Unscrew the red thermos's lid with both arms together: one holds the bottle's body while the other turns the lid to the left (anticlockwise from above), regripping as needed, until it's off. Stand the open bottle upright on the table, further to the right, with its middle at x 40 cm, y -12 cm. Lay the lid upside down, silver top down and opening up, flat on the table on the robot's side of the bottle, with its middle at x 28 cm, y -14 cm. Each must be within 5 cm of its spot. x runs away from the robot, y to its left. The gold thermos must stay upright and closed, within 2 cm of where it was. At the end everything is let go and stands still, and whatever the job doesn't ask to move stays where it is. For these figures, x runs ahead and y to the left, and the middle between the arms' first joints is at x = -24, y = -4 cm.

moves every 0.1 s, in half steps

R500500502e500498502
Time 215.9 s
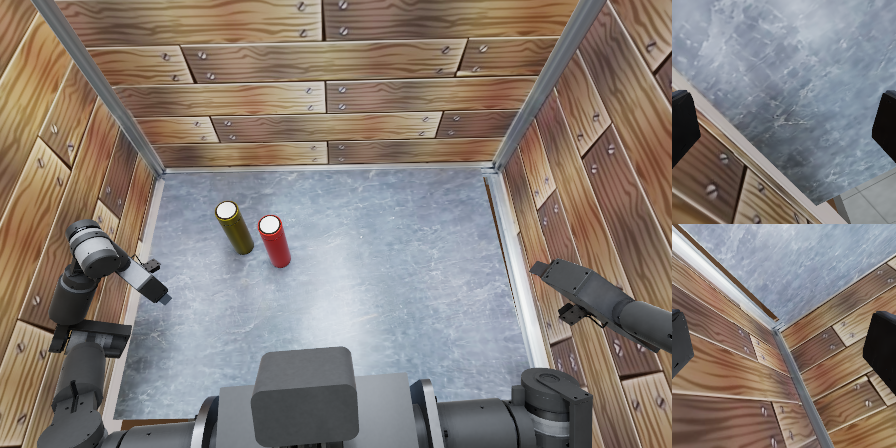C561 R601666316497582558418465546086e602623207 L382734336501600498581498441086e354705300

R499500510500502500500e500494506
R499500520500502498500e499486514
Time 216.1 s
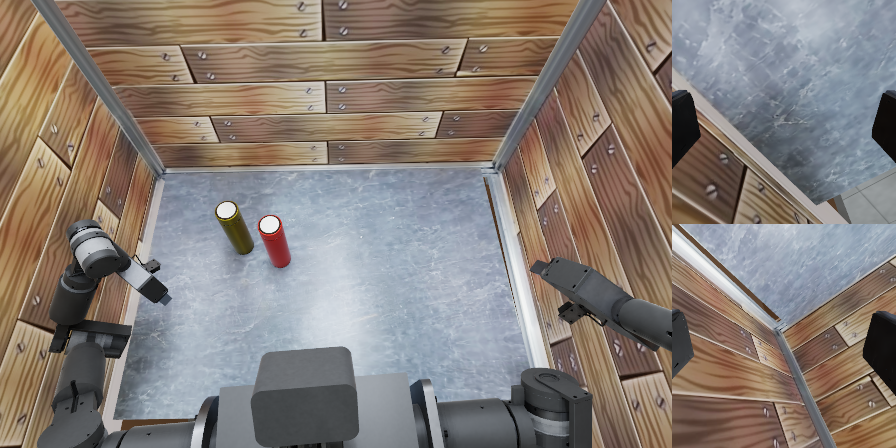C561 R601667317498582557419466547086e602622208 L382734336501600498581498441086e354705300

R498502528500504496500e496480522
R495502538500506496500e496474530
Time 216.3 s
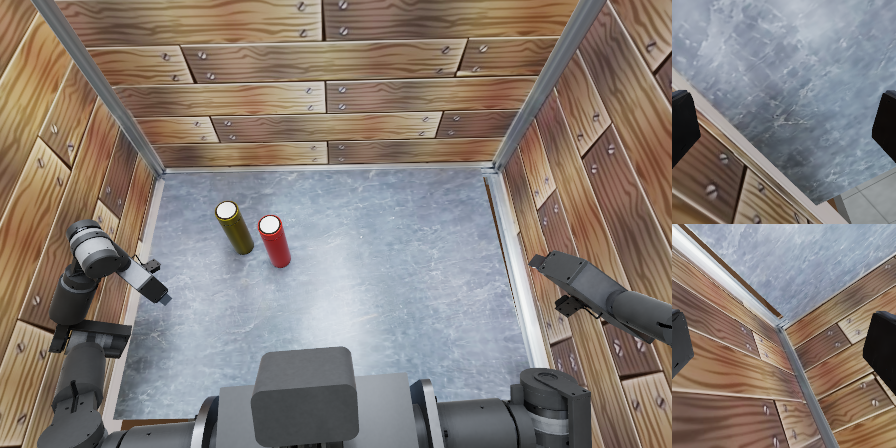C561 R602667321501582557419467549086e601619211 L382734336501600498581498441086e354705300

R495504548500504496500e495468540
R492508556500504494500e493464548
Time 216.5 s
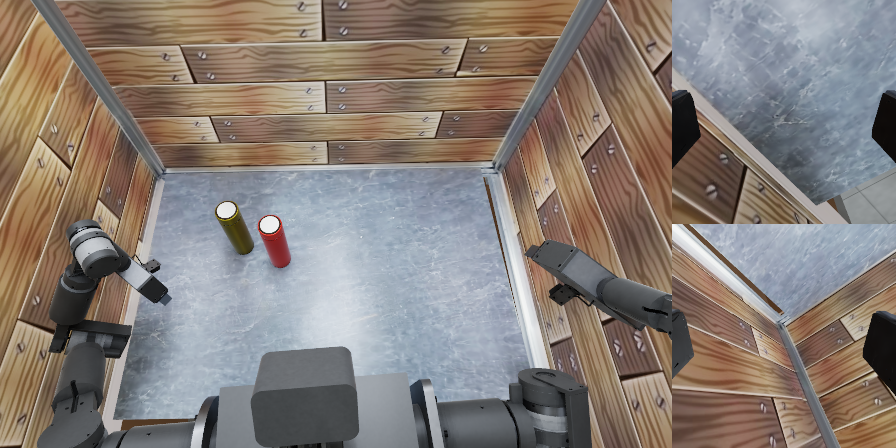C561 R601667326504582558419469550086e600616215 L382734336501600498581498441086e354705300

R488512563500506494500e492462556
R479516571500504494500e492460564
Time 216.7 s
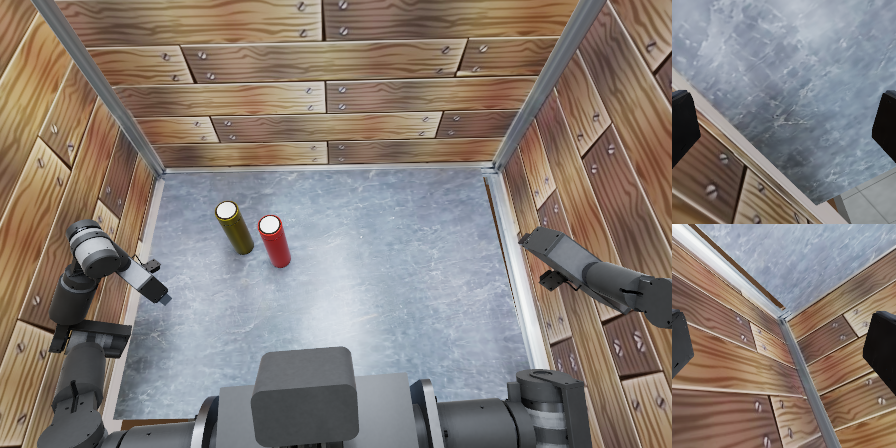C561 R600669333507581558420470552086e599612221 L382734336501600498581498441086e354705300

R473520576502502496500e489460571
R464528582e489464579
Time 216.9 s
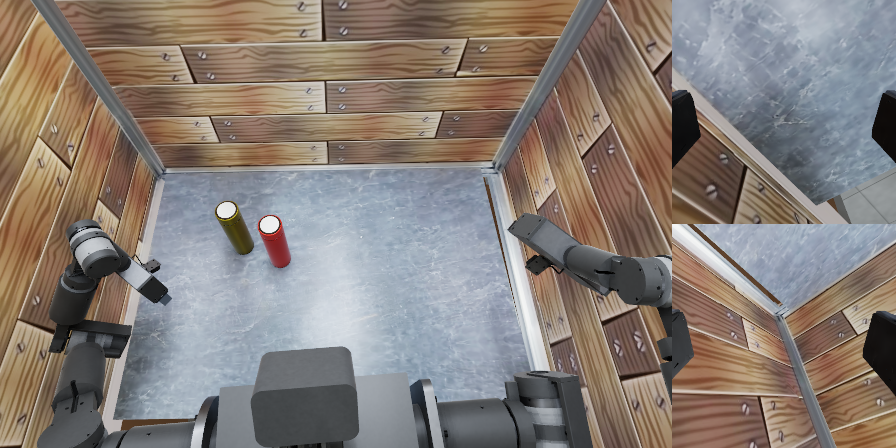C561 R597671342509581558420471552086e598607229 L382734336501600498581498441086e354705300

R454538585502500498500e488466589
R442546588502500500500e487470597
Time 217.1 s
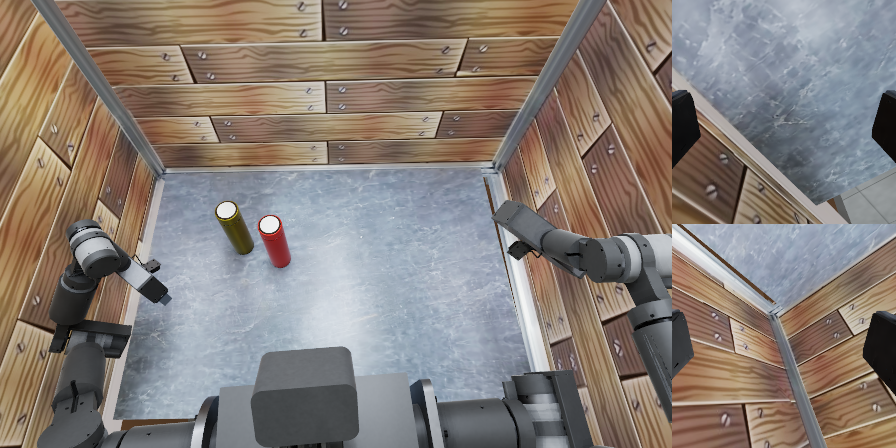C561 R592675351510580559420471553086e597604239 L382734336501600498581498441086e354705300

R430556587502496504500e487476605
R416568582501494510500e486486609
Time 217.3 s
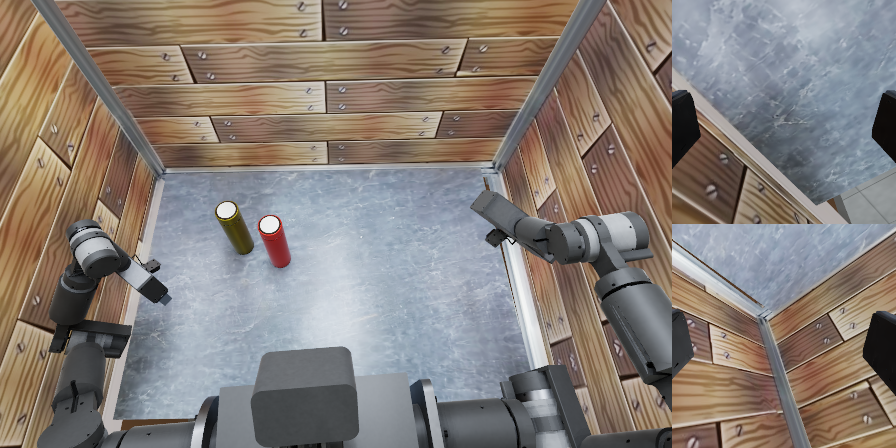C561 R584681360507580560420469551086e595602251 L382734336501600498581498441086e354705300

R407576576501494514500e486494611
R393586571501492518500e486504619
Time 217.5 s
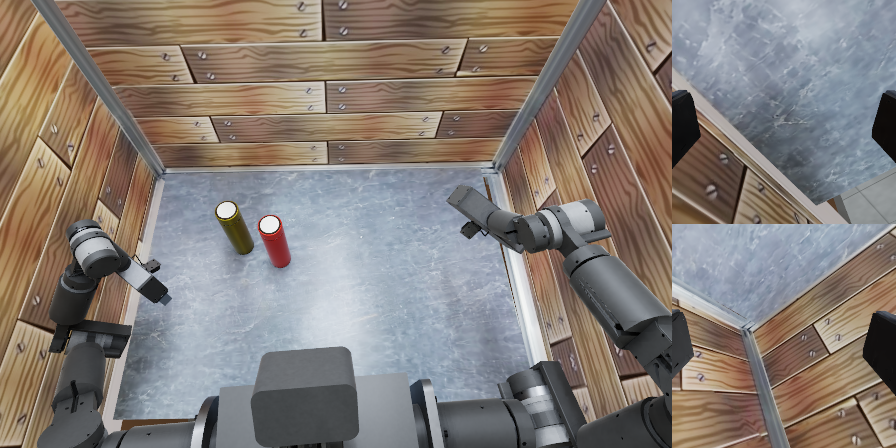C561 R576687367503579561420465550086e594601260 L382734336501600498581498441086e354705300

R380594558498492524500e488514621
R369600545496492530500e487526623
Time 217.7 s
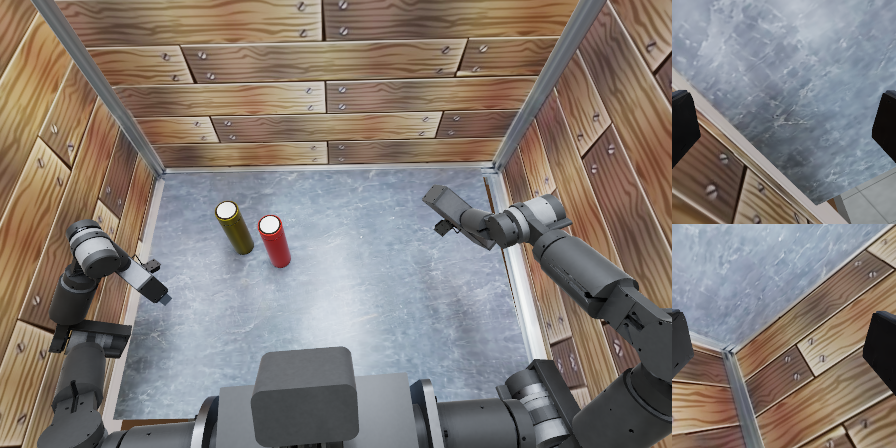C561 R560700375492579561423457547086e592603276 L382734336501600498581498441086e354705300

R361604533494494534500e485538623
R357606516489496537500e486550621
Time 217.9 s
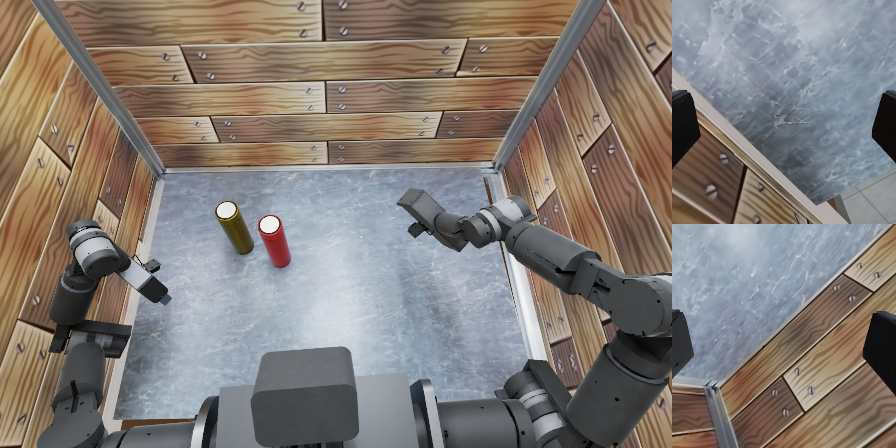C561 R549708378484579559427450547086e591606286 L382734336501600498581498441086e354705300

R354602502487496541500e486560615
R352596490485500547500e488572609
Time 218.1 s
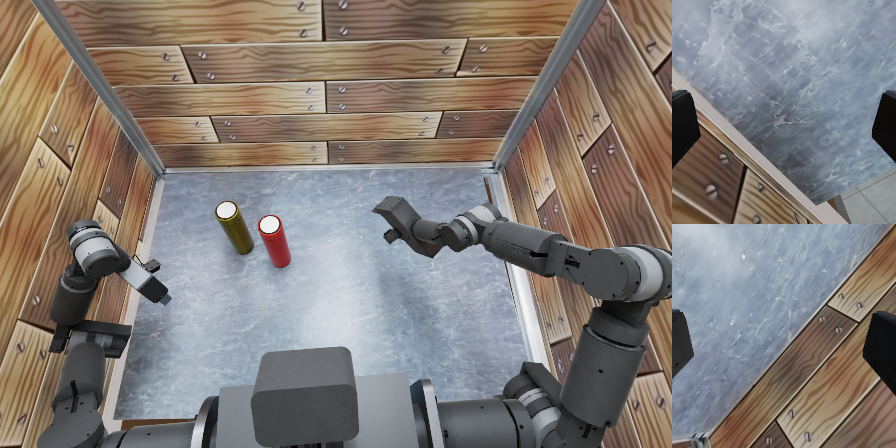C561 R529721378467577554437439549086e589615301 L382734336501600498581498441086e354705300

R355586478483506549500e489580603
R362574470481508549500e486586589
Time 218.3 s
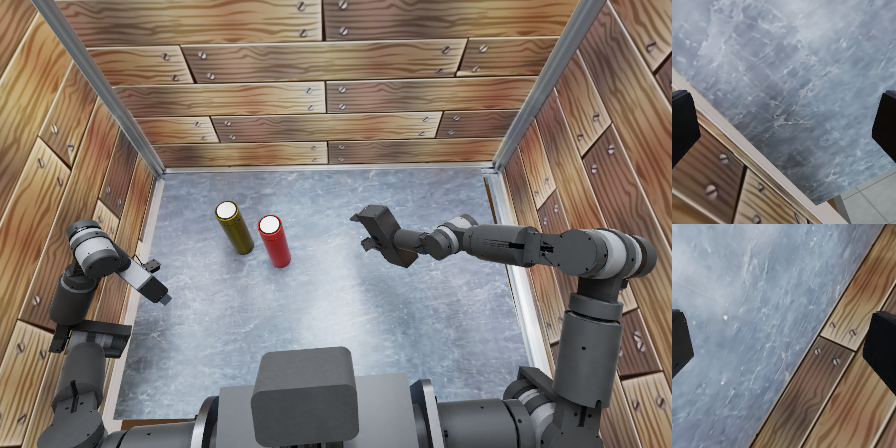C561 R513730375455574550450432554086e588623312 L382734336501600498581498441086e354705300

R366566463476510552500e490596586
R377554459474512554500e493602576
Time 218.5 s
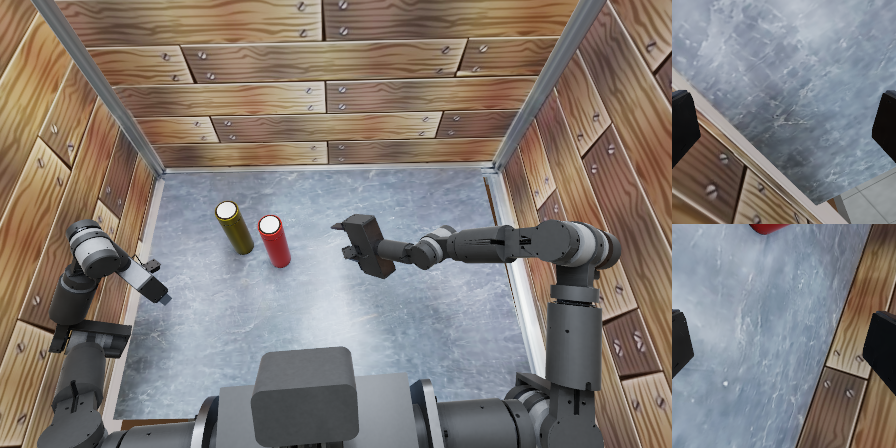C561 R499736371442568546467429562086e587634320 L382734336501600498581498441086e354705300

R392540462474516552500e494604562
R402532463472520552500e494610554
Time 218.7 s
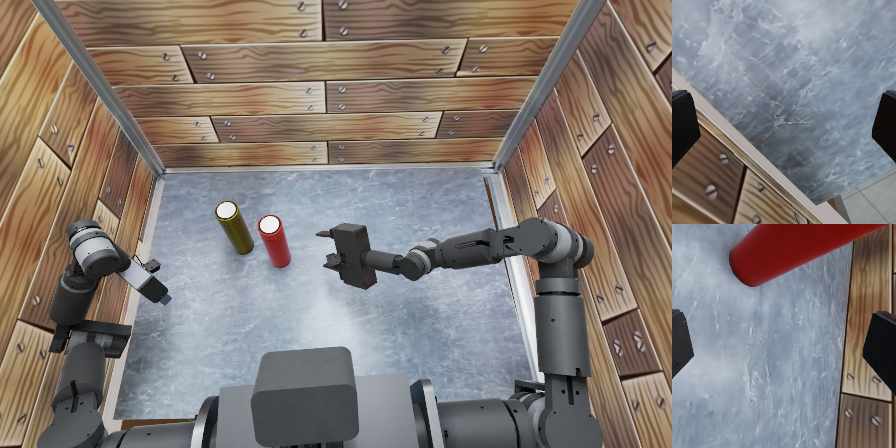C561 R487740367433559544485431571086e586645327 L382734336501600498581498441086e354705300

R416526468468524550500e495610544
R430520475469524548500e496610534
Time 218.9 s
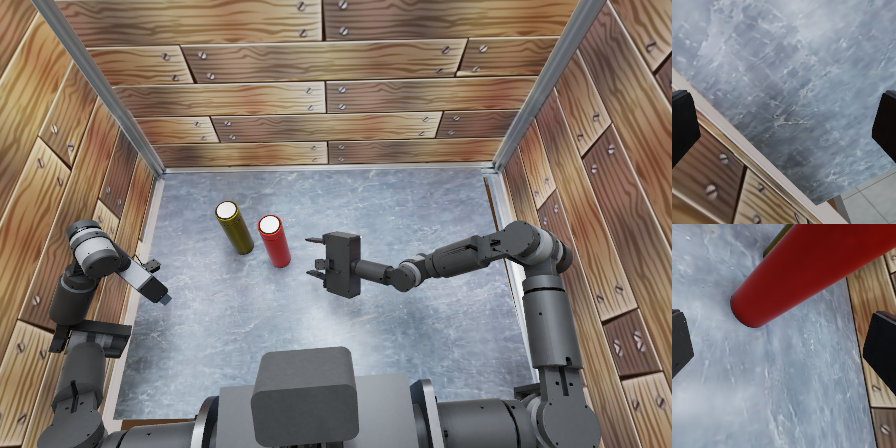C561 R478743363426551543504439579086e585657331 L382734336501600498581498441086e354705300

R445518482469526546500e496608524
R457514487471528544500e497604514
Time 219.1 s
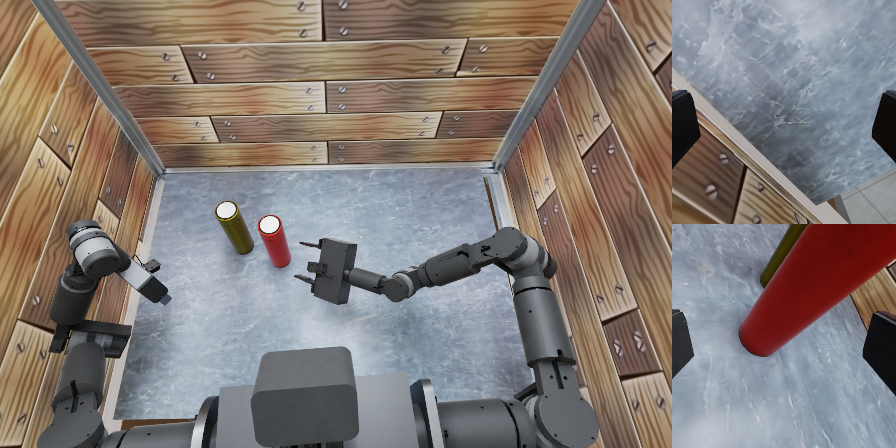C561 R472744361422543546522450584086e585668333 L382734336501600498581498441086e354705300

R468514492471528540500e497598508
R480514497473526536500e500590500
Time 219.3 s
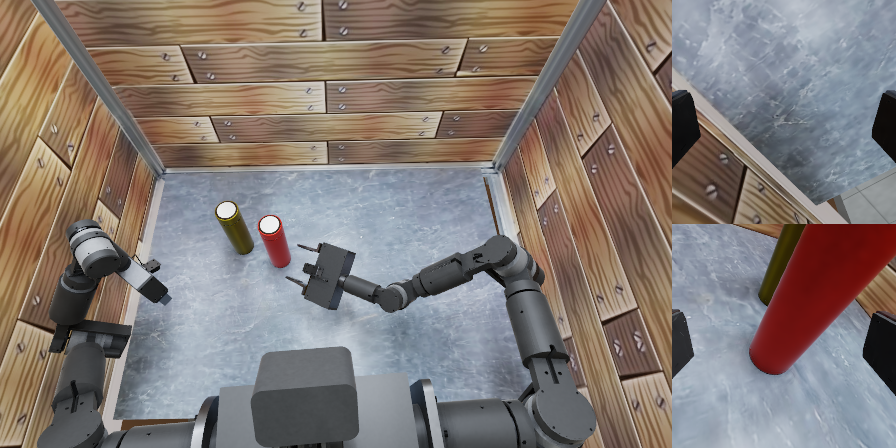C561 R469745361421537549536463586086e585678334 L382734336501600498581498441086e354705300

R492514501476526534500e502584496
R498516504476526530500e501576492
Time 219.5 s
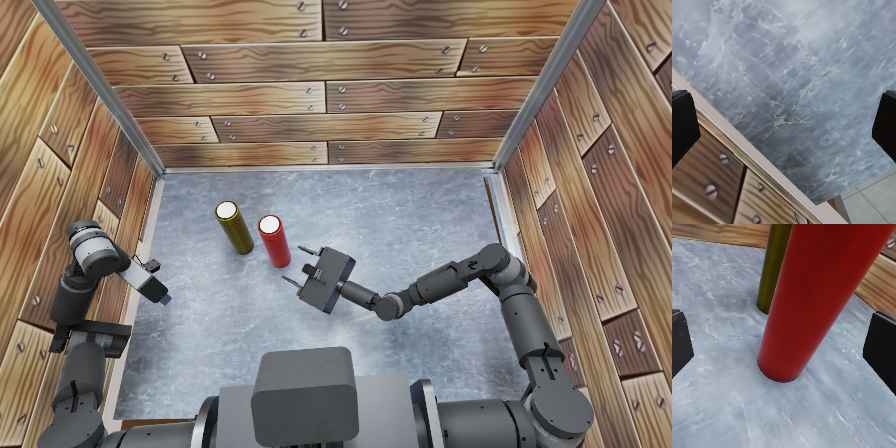C561 R468746361422531554548477584086e585687333 L382734336501600498581498441086e354705300

R504518504478524525500e501566490
R506516504483520521500e503556488
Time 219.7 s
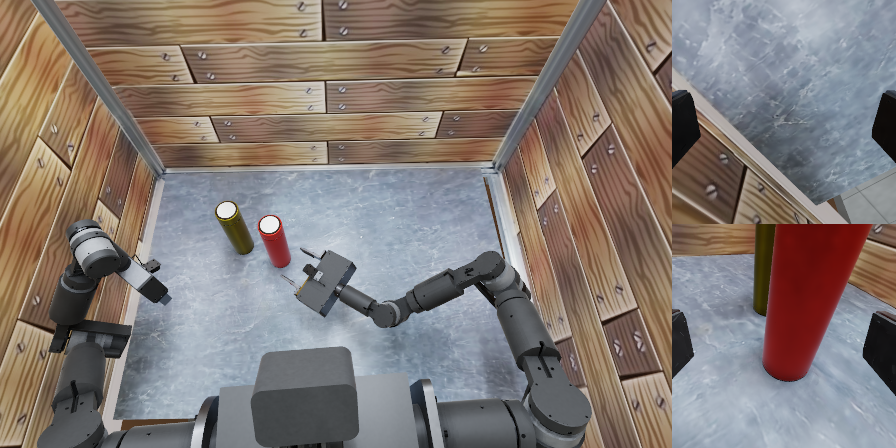C561 R468748361424529558557488581086e585693332 L382734336501600498581498441086e354705300

R508514507485516517500e503544488
R510512505489514513500e503536490
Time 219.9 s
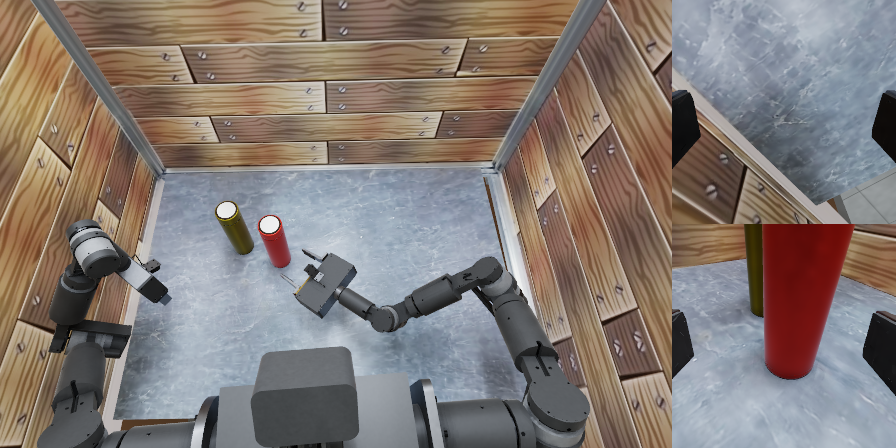C561 R468749361425527561562495578086e585698331 L382734336501600498581498441086e354705300

R510510505493510510500e501526492
R506508502496506504500e500514496
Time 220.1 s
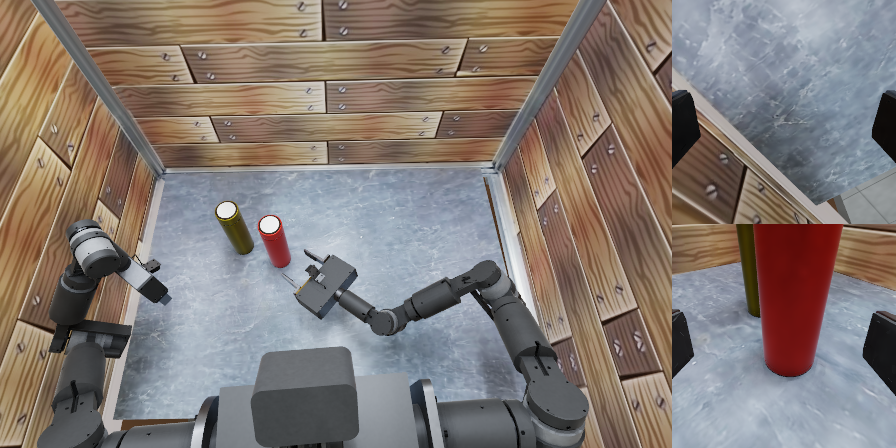C561 R469750361426526562564499577086e585700330 L382734336501600498581498441086e354705300

R504504502e500504498
R504500504
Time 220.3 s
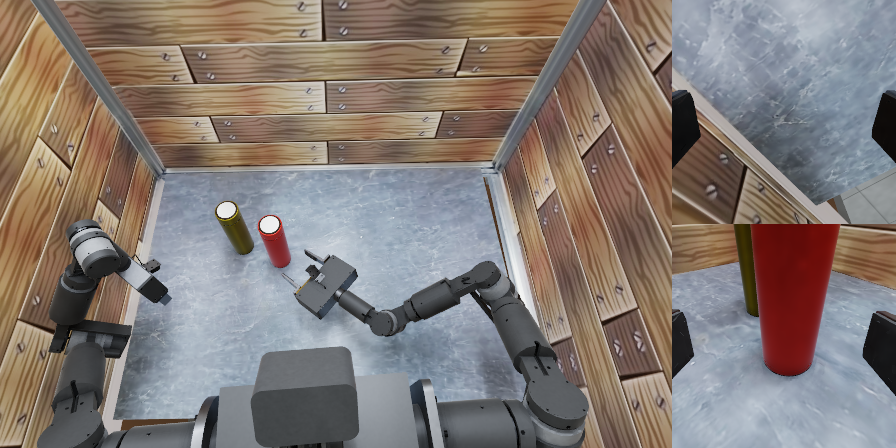C561 R469750361426526563565499576086e585701330 L382734336501600498581498441086e354705300

R504500504
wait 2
R495502510
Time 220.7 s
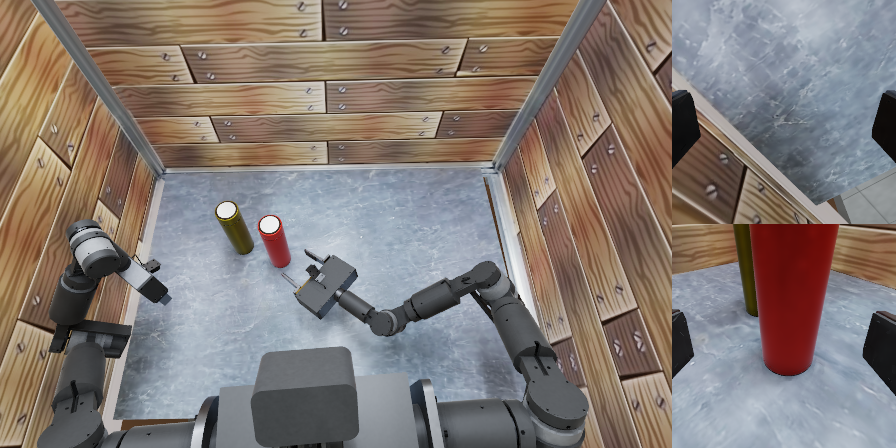C561 R469750362427526563565499576086e585701330 L382734336501600498581498441086e354705300

R489504519
R487504521
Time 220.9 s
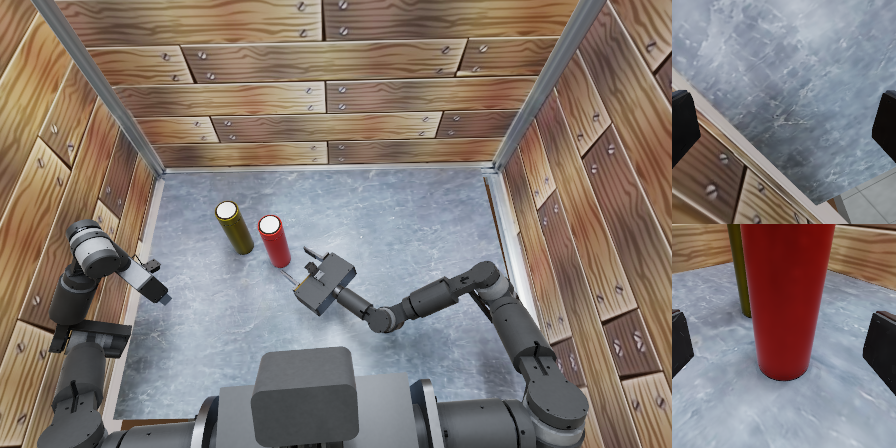C561 R468751364427526563565499576086e584701330 L382734336501600498581498441086e354705300

R485506521
R483506519
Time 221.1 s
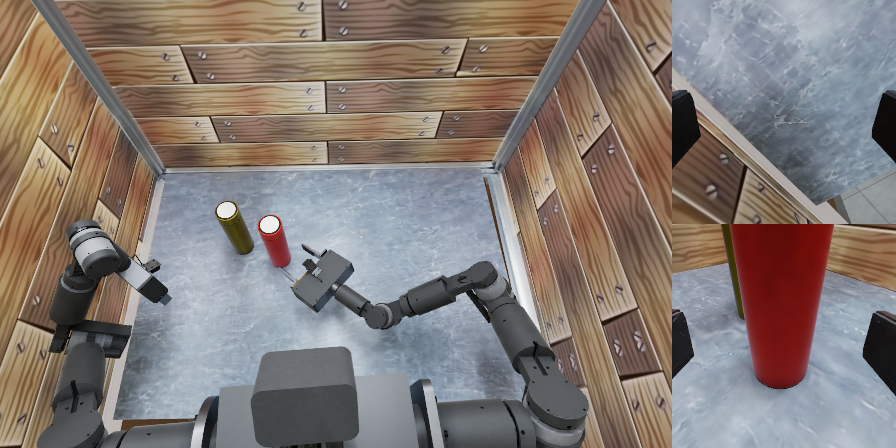C561 R466751367427526563565499576086e582701330 L382734336501600498581498441086e354705300

R483506519
R483506517e478488500
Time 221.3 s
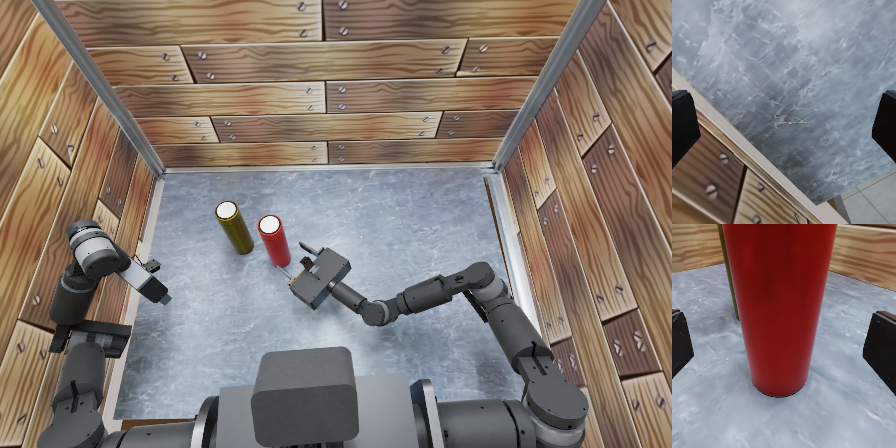C561 R465752368427526563565499576086e581701330 L382734336501600498581498441086e354705300

R483506517e476486502
R481504517
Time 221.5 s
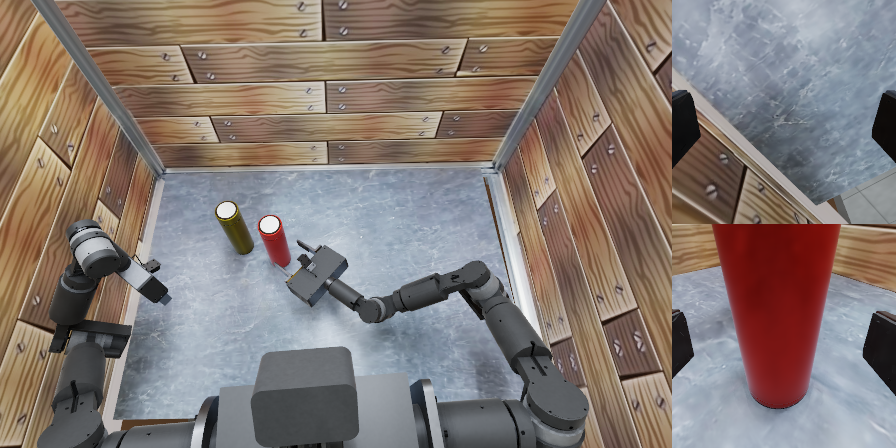C561 R463752371427526563565499576086e578700330 L382734336501600498581498441086e354705300

R481504517
R481506517
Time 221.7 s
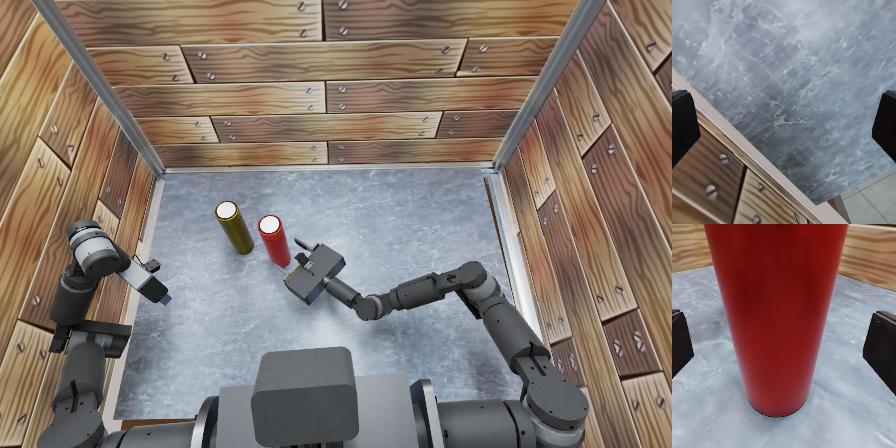C561 R461753372427526563565499576086e576700330 L382734336501600498581498441086e354705300

R481506517
R481506517
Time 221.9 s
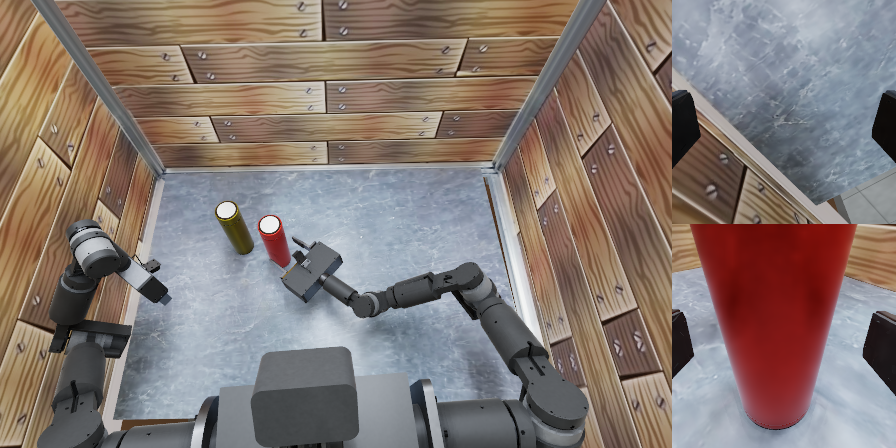C561 R459754374427526563565499576086e574700329 L382734336501600498581498441086e354705300

R483506517
R489504507e480490499
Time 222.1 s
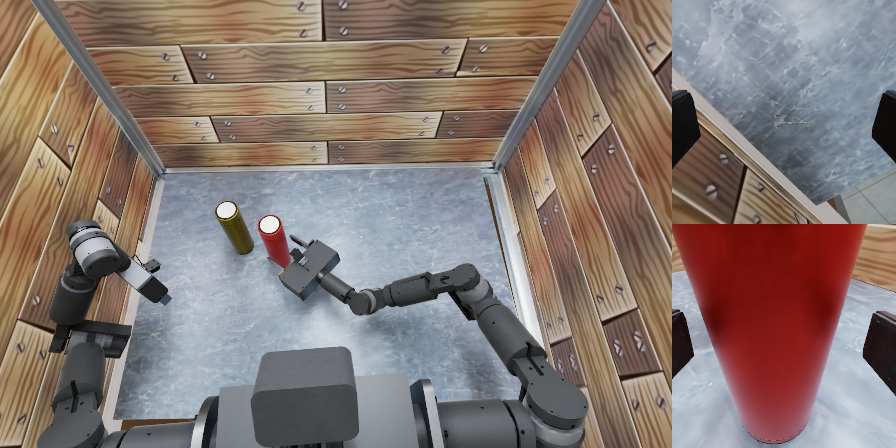C561 R457754376427526563565499576086e572700329 L382734336501600498581498441086e354705300

R489504507e480488499
R485504513
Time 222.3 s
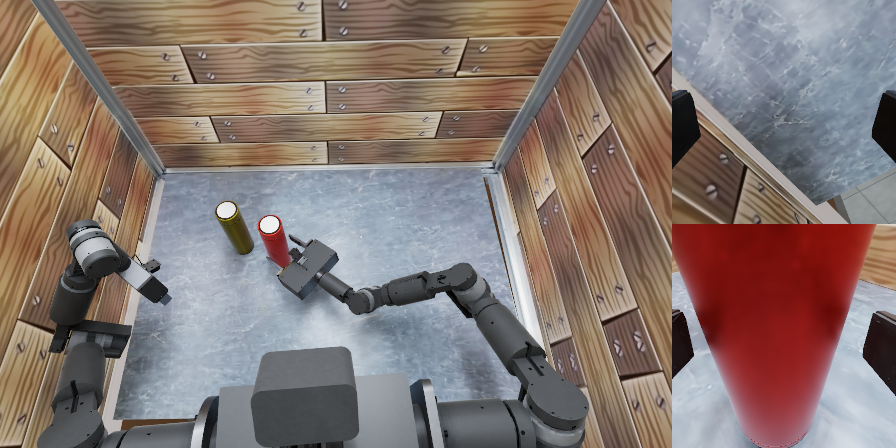C561 R456755377427526563565499576086e570700329 L382734336501600498581498441086e354705300

R487502511
R489502507
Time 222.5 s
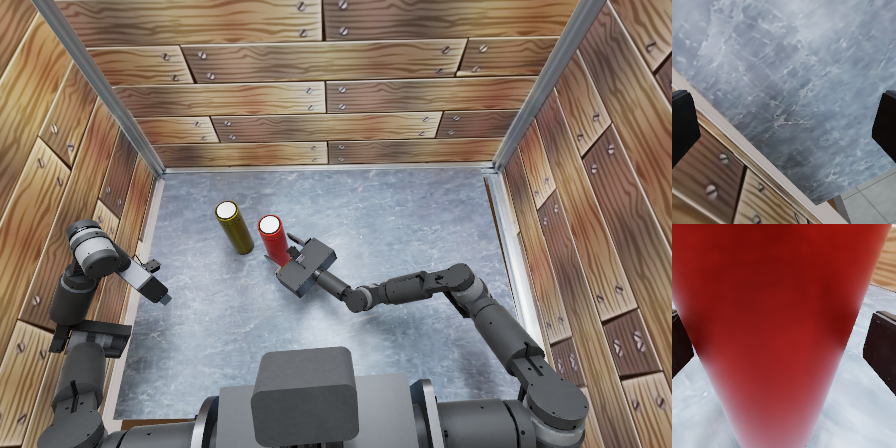C561 R455755378427526563565499576086e569700328 L382734336501600498581498441086e354705300

R489504509
R489504509
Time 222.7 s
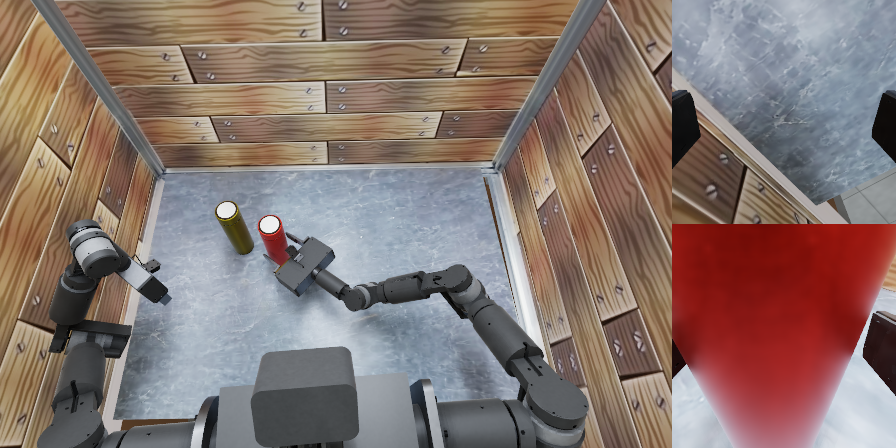C561 R454755379427526563565499576086e568700328 L382734336501600498581498441086e354705300

R492502505
R496502502500500502465
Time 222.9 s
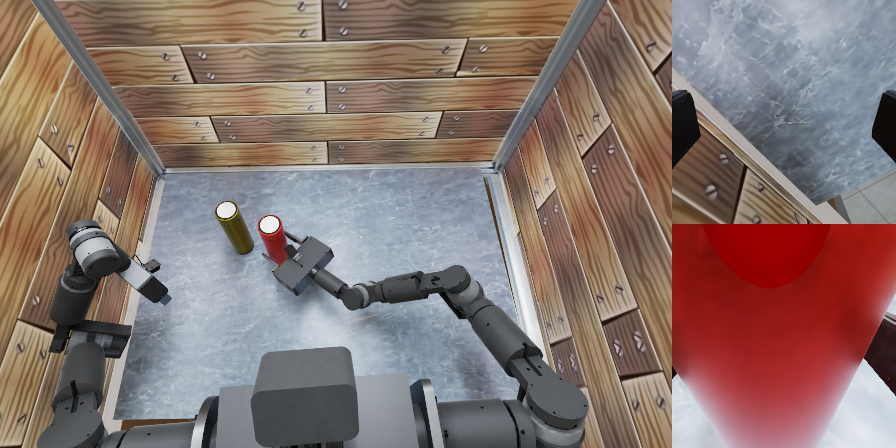C561 R453756379427526563565499576076e567700327 L382734336501600498581498441086e354705300

R500502500498500502465
R500500500500500500487e496492502
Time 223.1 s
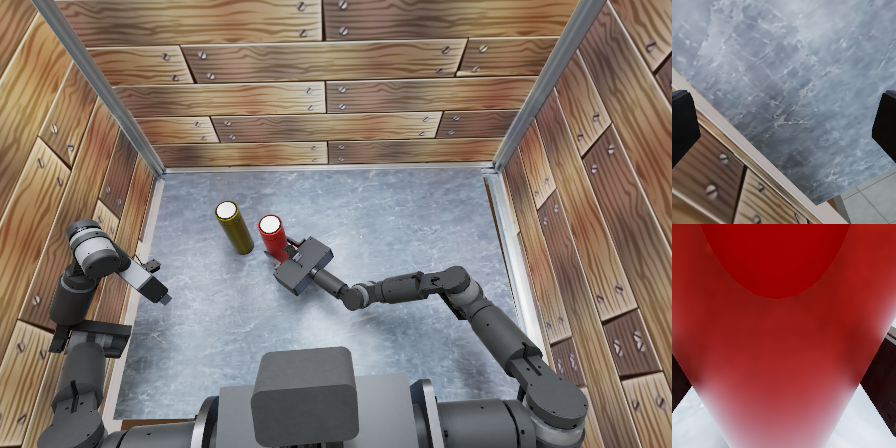C561 R453756379427526563565500576065e567701327 L382734336501600498581498441086e354705300

R500500502500500500487e494492502
R500500500500500498487
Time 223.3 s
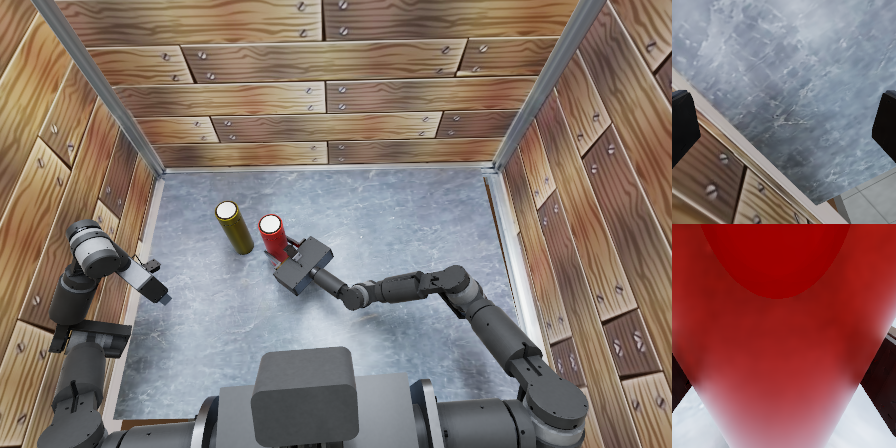C561 R453756379427526563565500576065e567700327 L382734336501600498581498441086e354705300

R500488500
R500476502
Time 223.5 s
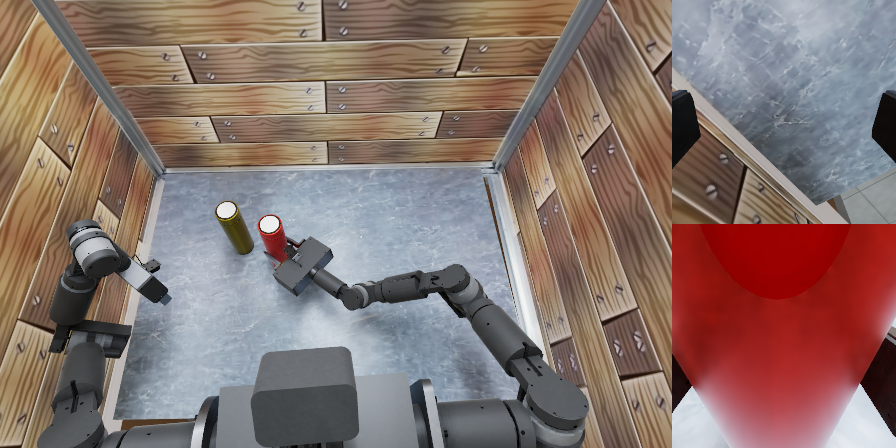C561 R452756379427527563565500576065e567699328 L382734336501600498581498441086e354705300

R500472502
R500472502
